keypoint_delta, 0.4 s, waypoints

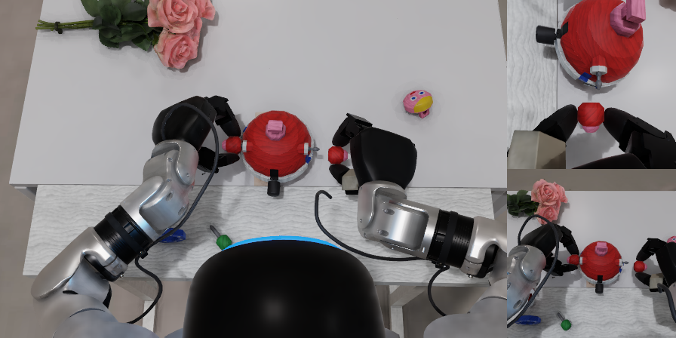R 76 770 308, -46 81 35, 5 -37 93, 23, tips -9 62 126, -13 93 124, -48 36 55. L -77 766 326, 63 77 -2, 5 -2 100, 23, tips 18 68 124, 18 98 128, 51 47 52. Camera 845, -6 93 35, 100 6 0

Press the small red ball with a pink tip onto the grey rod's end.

R498495503501490525499506482i500500500 L500501499499500477502499524t500500500i500500500m500500500
